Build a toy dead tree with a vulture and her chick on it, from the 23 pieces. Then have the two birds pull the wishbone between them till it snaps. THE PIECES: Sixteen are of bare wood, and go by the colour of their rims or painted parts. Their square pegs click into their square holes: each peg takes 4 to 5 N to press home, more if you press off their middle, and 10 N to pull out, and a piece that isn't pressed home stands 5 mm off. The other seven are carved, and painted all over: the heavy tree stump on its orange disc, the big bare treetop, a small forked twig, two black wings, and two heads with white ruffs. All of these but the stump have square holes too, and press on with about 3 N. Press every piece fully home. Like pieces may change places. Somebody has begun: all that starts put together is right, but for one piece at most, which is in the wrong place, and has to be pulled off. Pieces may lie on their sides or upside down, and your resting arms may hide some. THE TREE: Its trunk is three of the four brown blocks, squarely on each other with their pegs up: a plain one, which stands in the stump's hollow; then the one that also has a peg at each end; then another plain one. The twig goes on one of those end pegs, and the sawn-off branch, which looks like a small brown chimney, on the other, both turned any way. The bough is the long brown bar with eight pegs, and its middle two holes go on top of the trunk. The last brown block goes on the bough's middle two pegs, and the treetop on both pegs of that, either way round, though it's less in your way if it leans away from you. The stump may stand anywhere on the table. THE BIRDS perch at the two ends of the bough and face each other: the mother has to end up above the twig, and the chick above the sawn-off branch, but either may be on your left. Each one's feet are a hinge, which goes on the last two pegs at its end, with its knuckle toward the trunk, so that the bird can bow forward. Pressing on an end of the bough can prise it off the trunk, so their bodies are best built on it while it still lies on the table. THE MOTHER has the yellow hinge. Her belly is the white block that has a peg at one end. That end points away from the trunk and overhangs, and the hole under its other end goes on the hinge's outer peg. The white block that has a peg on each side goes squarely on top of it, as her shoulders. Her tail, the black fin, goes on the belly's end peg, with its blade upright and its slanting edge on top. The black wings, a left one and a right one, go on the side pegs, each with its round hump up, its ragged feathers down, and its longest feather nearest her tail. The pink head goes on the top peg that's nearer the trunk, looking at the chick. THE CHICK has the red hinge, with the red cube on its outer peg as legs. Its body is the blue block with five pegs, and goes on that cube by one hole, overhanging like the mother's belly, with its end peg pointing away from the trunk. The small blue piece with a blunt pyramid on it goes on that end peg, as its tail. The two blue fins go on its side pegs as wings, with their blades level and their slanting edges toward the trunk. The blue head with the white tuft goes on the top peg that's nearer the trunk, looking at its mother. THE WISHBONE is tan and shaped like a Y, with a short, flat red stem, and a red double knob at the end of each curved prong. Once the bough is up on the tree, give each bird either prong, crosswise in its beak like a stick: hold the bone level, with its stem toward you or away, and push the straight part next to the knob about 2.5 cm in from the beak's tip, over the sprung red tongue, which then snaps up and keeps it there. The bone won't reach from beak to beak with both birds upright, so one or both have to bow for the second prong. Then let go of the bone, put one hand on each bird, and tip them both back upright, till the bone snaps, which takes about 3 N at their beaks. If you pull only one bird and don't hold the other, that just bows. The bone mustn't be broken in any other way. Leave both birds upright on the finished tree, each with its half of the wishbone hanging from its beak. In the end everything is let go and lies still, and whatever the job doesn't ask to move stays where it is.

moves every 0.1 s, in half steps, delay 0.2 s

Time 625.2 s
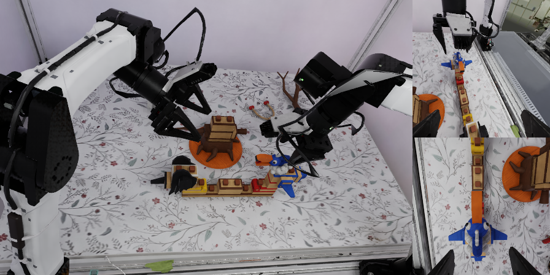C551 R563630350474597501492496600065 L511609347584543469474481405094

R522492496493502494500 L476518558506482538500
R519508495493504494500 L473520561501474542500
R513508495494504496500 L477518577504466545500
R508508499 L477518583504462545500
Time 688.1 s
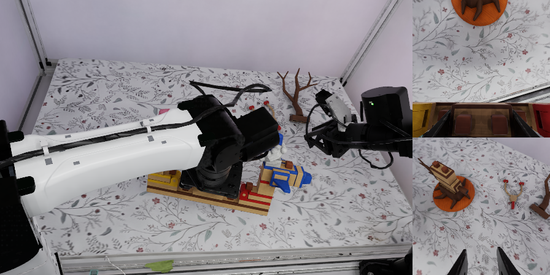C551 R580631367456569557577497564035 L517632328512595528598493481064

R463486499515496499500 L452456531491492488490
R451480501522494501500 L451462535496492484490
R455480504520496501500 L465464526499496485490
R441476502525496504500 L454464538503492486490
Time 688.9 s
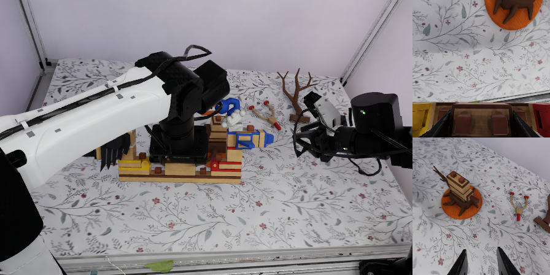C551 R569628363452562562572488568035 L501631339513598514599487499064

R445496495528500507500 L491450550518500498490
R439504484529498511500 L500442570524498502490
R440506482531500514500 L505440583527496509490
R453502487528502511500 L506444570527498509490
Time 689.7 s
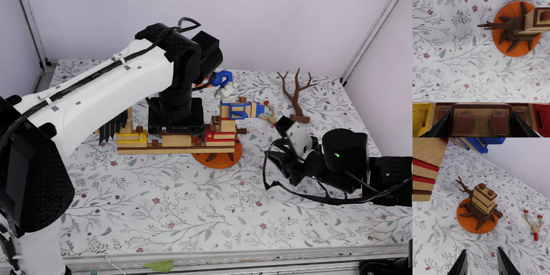C551 R553634355445547569568478570035 L499627355507598521600492504064

R470526481521502518500 L533440560537500520490
R477516489519504517500 L530438553536500517490
R482528492515502512500 L538440558540498517490
R487526498513504512500 L538442556543496518490
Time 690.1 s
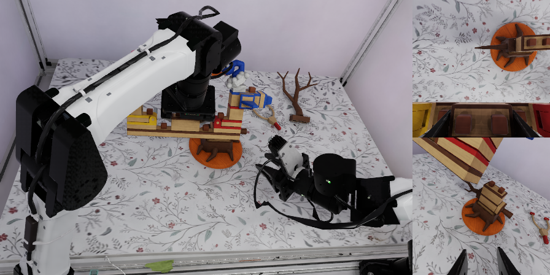C551 R550643350443541571568475569035 L504624364500596529600499502064

R491518503511504513500 L527438552542494515490
R494522502508502510500 L539442554546494515490
R494514500508502510500 L542444551548494514490
R492502501508502510500 L532440548547492511490
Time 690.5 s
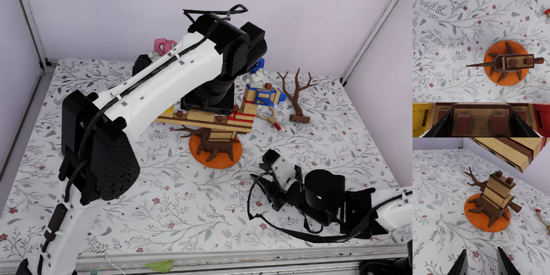C551 R549651349442538572568475569035 L512623371494592539600507501064

R494498500507502506500 L539448549549492506490
R494492500507502506500 L537448548548490502490
R494488500507502506500 L536440553548490497490
R496490499506502504500 L540438556547490489490
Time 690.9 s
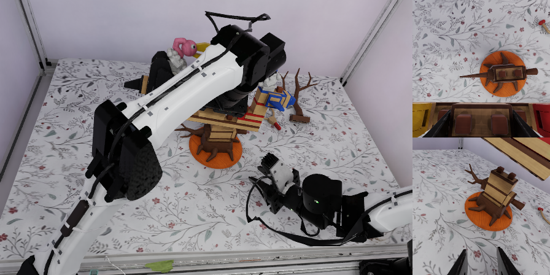C551 R549653349441536572569476568035 L519625376488587548599513501064

R497494499 L534440547544492486490
L527438544539492486490
L526434542539492484490
L524426536539492484490
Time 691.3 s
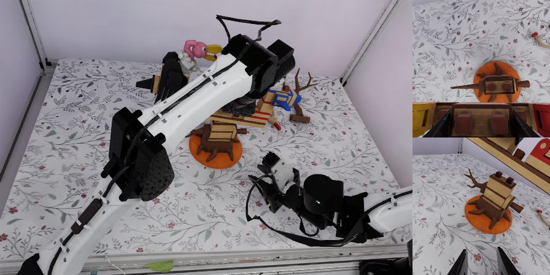C551 R548652349441534573570476567035 L525627381488583555599512502064

L523428534537492484490
L521430533537492484490
L520436531535492485490
L522438530533492486490
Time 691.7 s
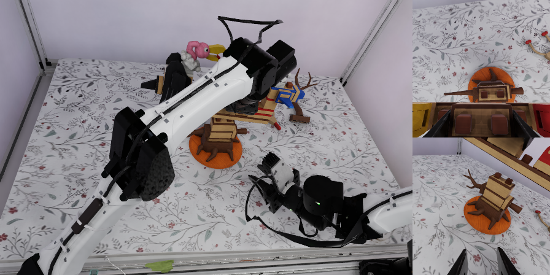C551 R548651349441533574570475567035 L527627384491581559600509503064

L519430527533492486490
L516422526533492486490
L515422522532492488490
L512424521532492488490
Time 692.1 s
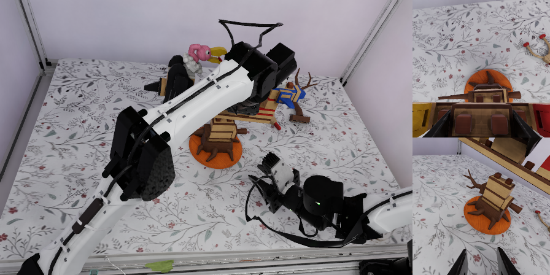C551 R548651349441533574570475567035 L529629386492580560600507504064

L509424518530492489490
L503426514529492492490
L502424512529492492490
L502426512527494492490
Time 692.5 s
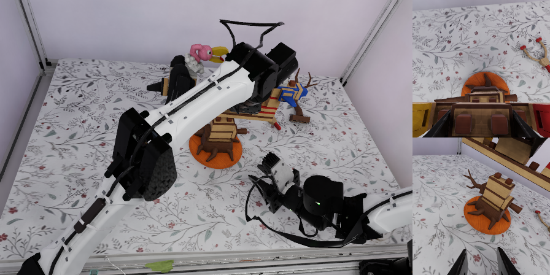C551 R548651349441533574570475567035 L531629387493579561600505504064

L499432509523494492490
L492438507517496494490
L489446506512496493490
L491460505509498495490
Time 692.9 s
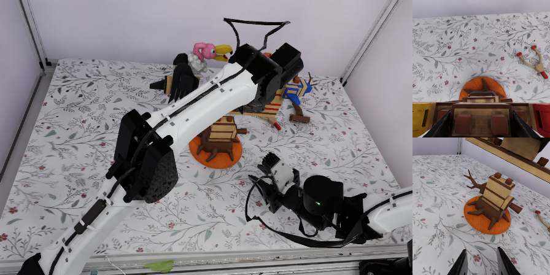C551 R548651349441533574570475567035 L532625388493574567600504506064

L494480502
L496504501
L500518500
L503526501493500505490
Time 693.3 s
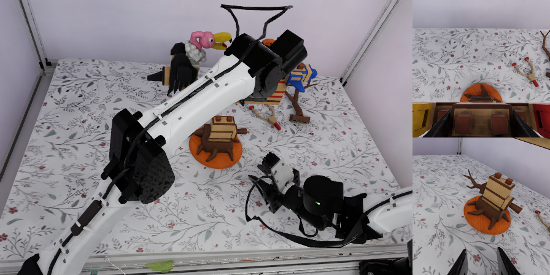C551 R548651349441533574570475567035 L531617388495569572600500507064

L502526499493502505490
L502524499495502504490
L502536499492502507490
L502526499493500505490
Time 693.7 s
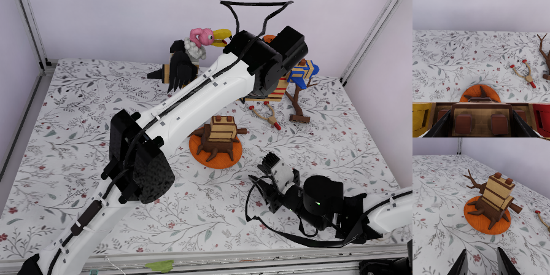C551 R548651349441533574570475567035 L531615388495569572600499507064

L504500501
L504502501
L501516497
L499524496495502504490
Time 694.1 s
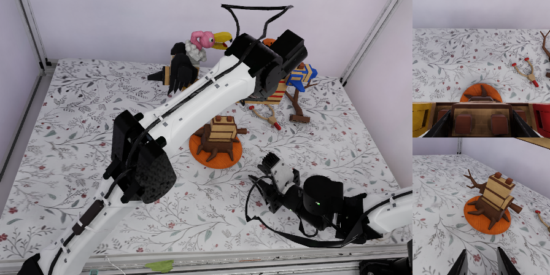C551 R548652349441533574570475567035 L531617389495569572600500507064

L501520497
L502512499
L504478501504500494490
L503462503507500491490
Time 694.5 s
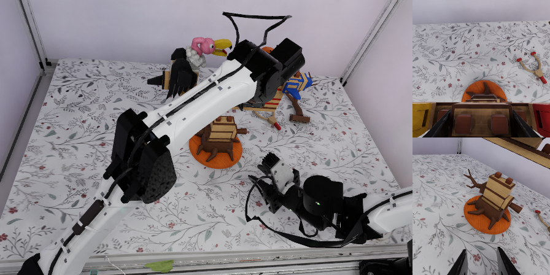C551 R548652349441533574570475567035 L531623388492572568600505507064

L503466503507500491490
L500492500
L497502497
L497498497
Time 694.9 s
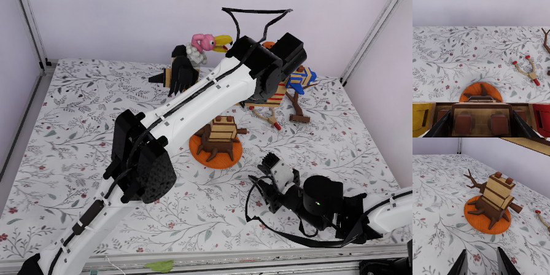C551 R548652349441533574570475567035 L532619389495571571600501507064

L497488499
L499482498
L500484500
L500492500
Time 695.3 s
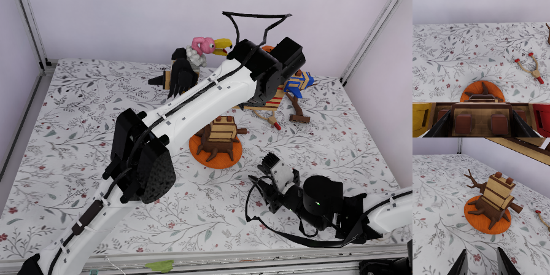C551 R548652349441533574570475567035 L531621388494571570600502507064

hold
L501506502
L500508500
L500508500
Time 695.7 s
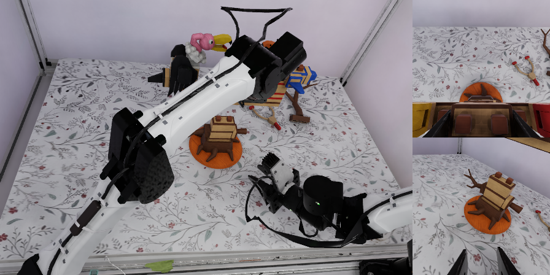C551 R548652349441533574570475567035 L531618388495570571600500507064

L497528503
L495544504496498501490
L492552507
L498526511
L502512512504498492490
L503500509505498492490
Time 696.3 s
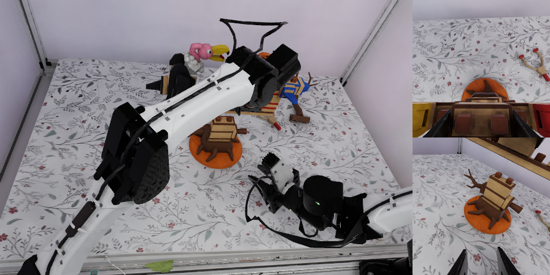C551 R548652349441533574570475567035 L530627388492573568600504507064

L504500505505498492490
L501504504504498494490
L501508504504498494490
L501506504
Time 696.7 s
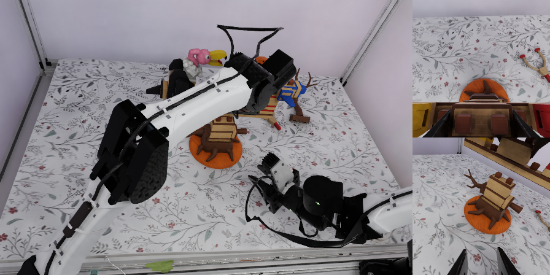C551 R548652349441533574570475567035 L530630389493573568600503507064

L501506504
L501502504
L501496502
L501492502
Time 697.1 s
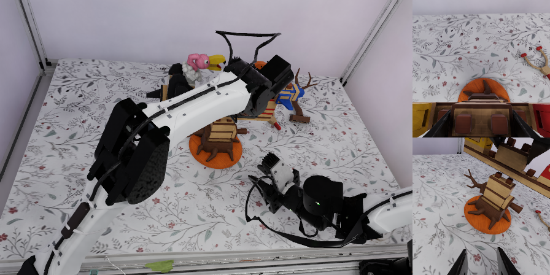C551 R548652349441533574570475567035 L530633389493573568600502508064

L501488502
L498488501
L498488501
L498490501
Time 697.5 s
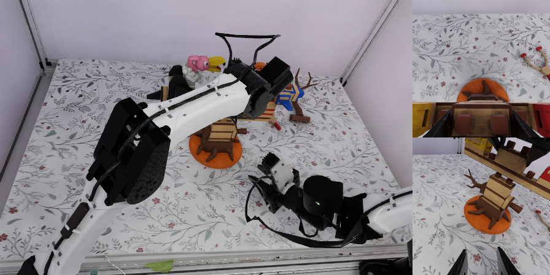C551 R548652349441533574570475567035 L531634389493572569600502508064

L498490501
L498494501
hold
hold
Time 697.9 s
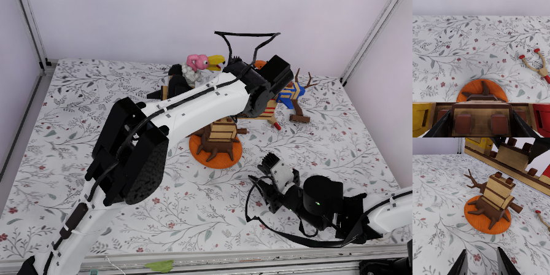C551 R548652349441533574570475567035 L531632389494572570600500508064

L498504501
L498504501
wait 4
L503506497
L507510495501502502490
L507514495
L507512495503502501490
L508504497
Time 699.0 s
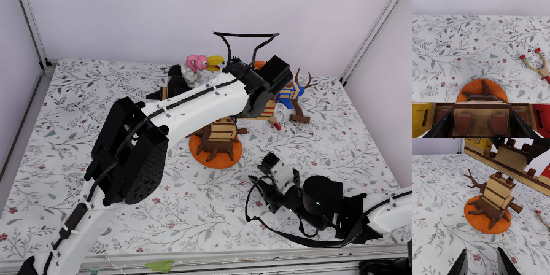C551 R548652349441533574570475567035 L530633389494572569600500508064

L506500498
L506500498
L503500497
L503502497
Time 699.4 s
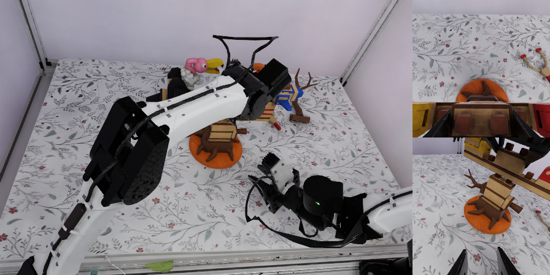C551 R548652349441533574570475567035 L530634389494571570600500509064

L503502497
L503502497
L503502497
L503502497
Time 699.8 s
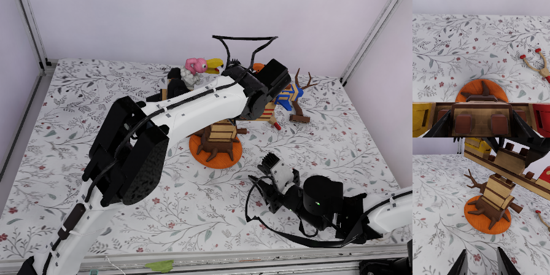C551 R548652349441533574570475567035 L530634389494571570600500509064

L503504497
L501504497
L501504497
L499504498
L499506498
L499506498
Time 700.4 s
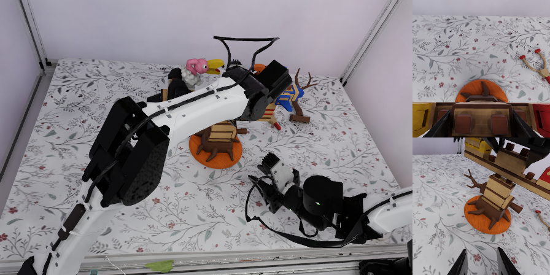C551 R548652349441533574570475567035 L531634389494570571600500509064

L499506498
L500508500
L499512498
L499512498
L500512500
L500510500
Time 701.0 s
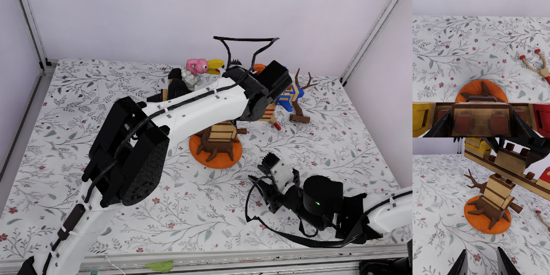C551 R548652349441533574570475567035 L531634389494570571600500508064

L500512500
L500512500
L500512500
L500510500
L500510500
L500510500
L500510500
L500510500
L500510500
L500510500
L496500501
L491490505499500503490
L491482505
L493472505
L498470505
